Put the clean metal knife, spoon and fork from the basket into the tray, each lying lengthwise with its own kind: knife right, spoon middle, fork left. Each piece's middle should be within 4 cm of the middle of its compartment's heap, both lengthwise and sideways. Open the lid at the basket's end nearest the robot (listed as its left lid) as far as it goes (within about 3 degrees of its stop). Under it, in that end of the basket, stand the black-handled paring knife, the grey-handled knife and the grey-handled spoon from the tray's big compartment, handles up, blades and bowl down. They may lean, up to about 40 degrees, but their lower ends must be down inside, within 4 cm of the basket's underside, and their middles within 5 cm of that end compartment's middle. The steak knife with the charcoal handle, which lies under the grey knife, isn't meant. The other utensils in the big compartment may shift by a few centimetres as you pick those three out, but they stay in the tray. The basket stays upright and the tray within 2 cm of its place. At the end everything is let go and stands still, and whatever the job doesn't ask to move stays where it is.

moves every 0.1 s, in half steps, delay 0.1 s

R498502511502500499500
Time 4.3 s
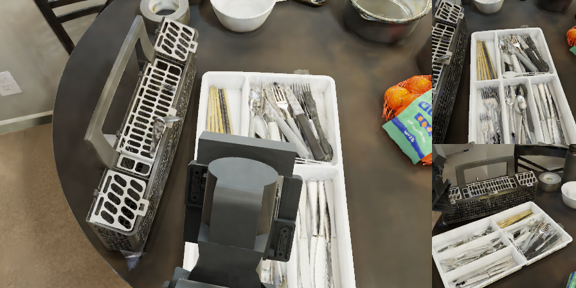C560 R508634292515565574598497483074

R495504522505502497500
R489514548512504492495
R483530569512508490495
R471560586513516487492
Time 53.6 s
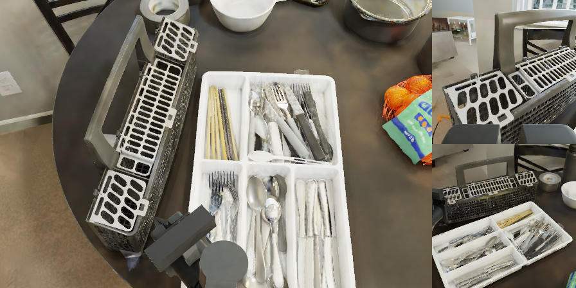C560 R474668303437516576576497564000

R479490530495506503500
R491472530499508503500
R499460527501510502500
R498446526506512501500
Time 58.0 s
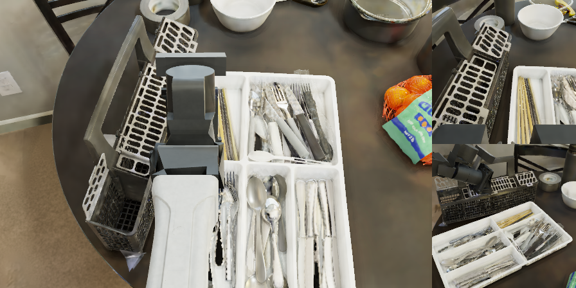C560 R492654342494559580600505504012

R620584558469504518500
R607582535472504519505
R596576523476502518500
R564572513486500514500
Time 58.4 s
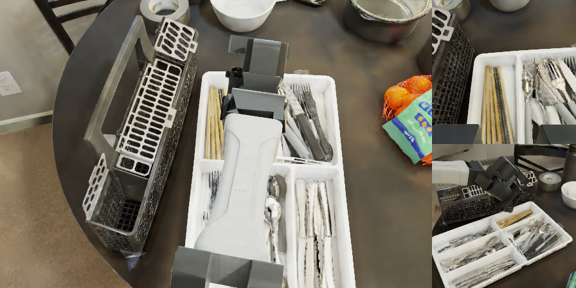C560 R512667351493575566599514494017

R540572510495498511500
R517562503497496507500
R507554500498494504500
R502544492495494503500
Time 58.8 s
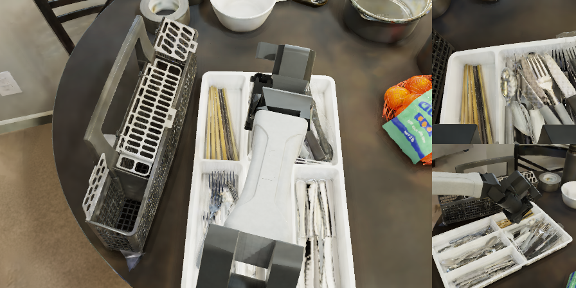C560 R519675354491576565598518492018

R501542487492496503500
R502540484492496503500
R503540483492496503500
R503538483492496503500
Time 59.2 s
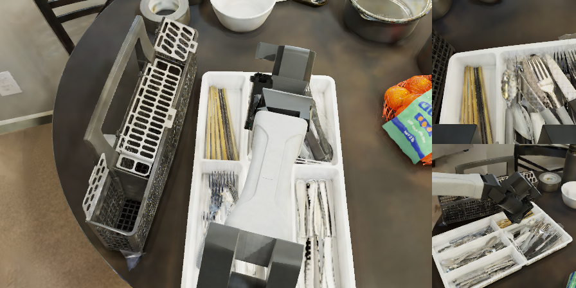C560 R519675354491575565598518493018

R502538484492496503500
R503536486492498503500
R504528488494498502500
R506514491
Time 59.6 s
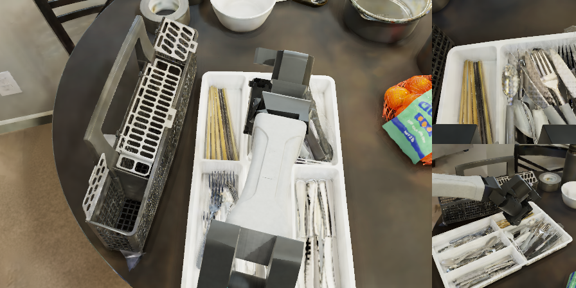C560 R518679353489577563598519494018

R507502496
R504496499
R501496502
R498496501
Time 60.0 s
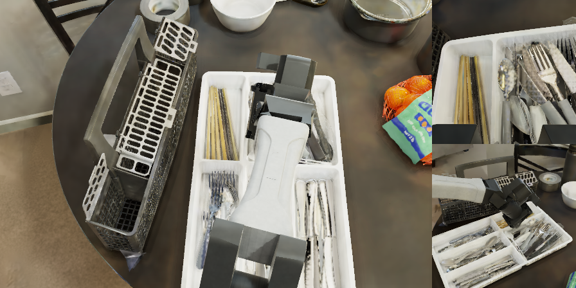C560 R519680352488577562598519494018

R498496501
R498496501
R498496501
R498496501
R498496501
R498496501
hold
R498496501
hold
R498496501
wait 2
R501506502
R501514502
R499528498
R497542495
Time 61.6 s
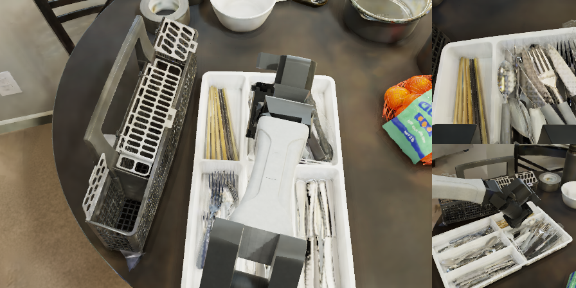C560 R519681353489576564598519494018

R497542495497500502500
R498536494
R498534497
R497536495
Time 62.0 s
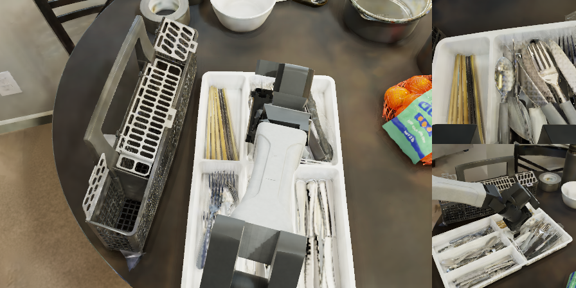C560 R519685353489576564598519495018

R497536495
R497538495
R497534495
R496532493
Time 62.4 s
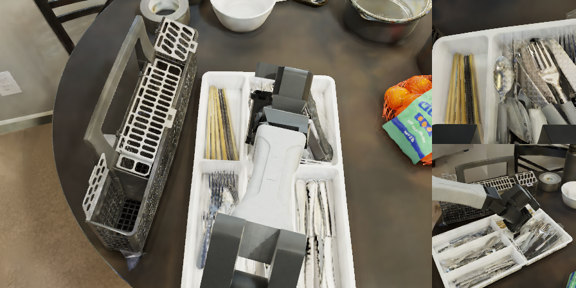C560 R519686353489576565598519495018

R496530493
R497528492
R497528492
R496528493
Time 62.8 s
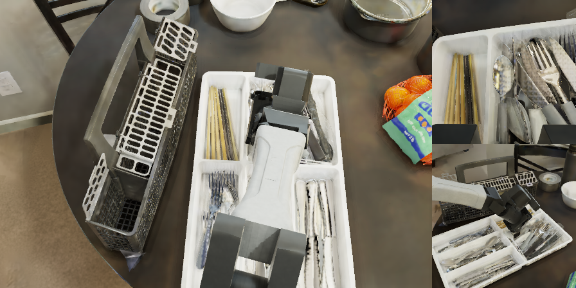C560 R519687353489575565598519495018

R496526493
R497520495
R501506497
R501506497
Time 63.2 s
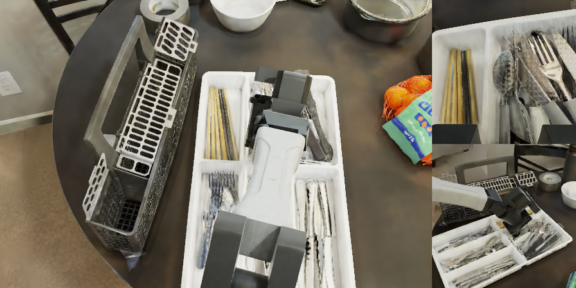C560 R519689353488576563598519495018

R499506498
R499506498
R499506498
R499506498
R499506498
R499506498
R501504497
R501504497
R499504498
R499504498
R499504498
R499504498
R499504498
R499504498500500500483
R501504497500500500483
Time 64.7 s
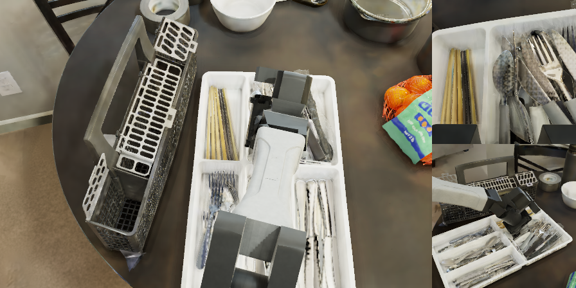C560 R519689353488576563598520495014

R502504499500500500490
R501504497500500500490
R501502497500500500490
R501496497506500498490
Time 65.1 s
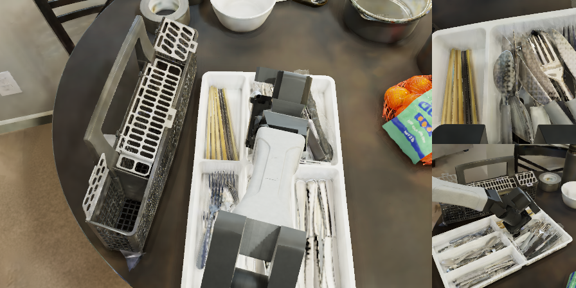C560 R519689353488576563598520494011

R501490497513500498490
R502472499519500497490
R504454502526500495490
R504426509524500496490
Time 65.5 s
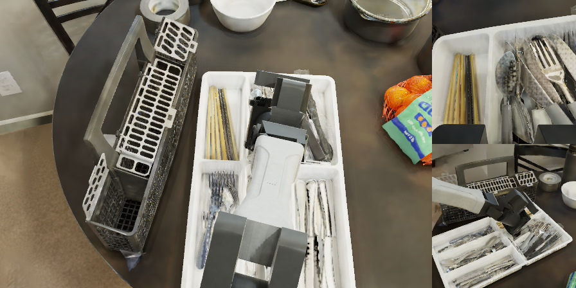C560 R518689353488571570598521496011

R504398517521500496490
R494370506521498496490
R483342497524498496490
R474328479528498496490
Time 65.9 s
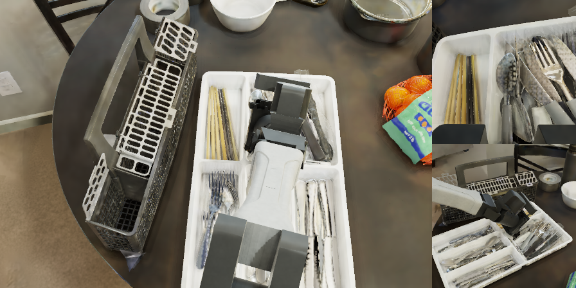C560 R518689352488570571598521496011

R468322466533498495490
R469338475532498493490
R472366480526498495490
R481400493519498497490
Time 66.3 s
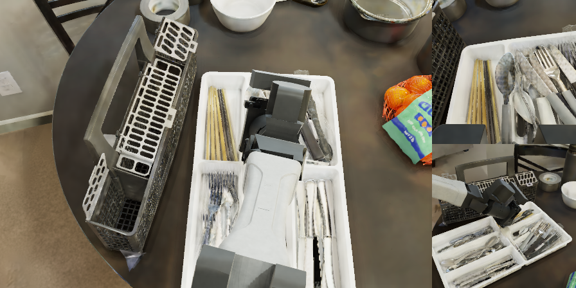C560 R515676346489566575598520497011

R491414501518498498490
R496414508519498497490
R495410511520498494490
R497410509520498494490
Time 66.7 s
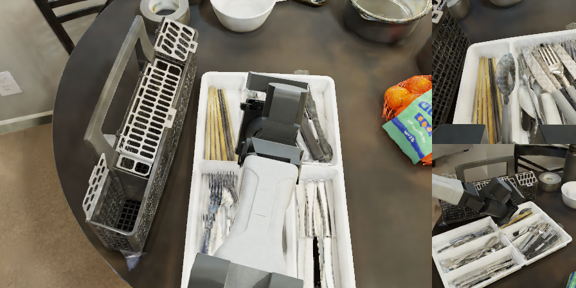C560 R513675344488566574598521497011

R498410511520498494490
R498414511518498495490
R497428509517498496490
R498452508512500497490
